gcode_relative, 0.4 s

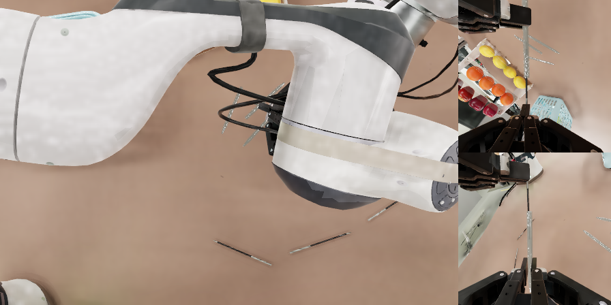R 361 -68 166, -59 50 -63, 81 38 -45, 8. L 344 37 252, 56 52 -65, -83 33 -45, 2. Camera 7 -2 851, 39 14 -91, 8 -99 -12

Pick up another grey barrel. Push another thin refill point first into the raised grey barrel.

T1 G91 G1 X-1.0 Y20.6 Z16.4 A0.0 B0.0 C0.0 S0.0
T2 G91 G1 X0.1 Y0.4 Z0.2 A0.0 B0.0 C0.0 S25.0
